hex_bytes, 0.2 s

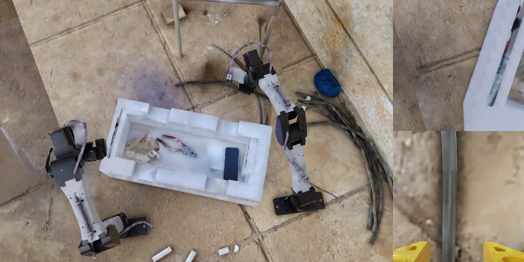R 194 1479 619, -23 96 18, 31 -10 94, 35. L -382 1200 281, -6 89 45, 99 0 13, 94. Camera 1511, -1 96 27, 100 1 0

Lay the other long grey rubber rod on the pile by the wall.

7FC80680F7F480080FA08800800800800800800000
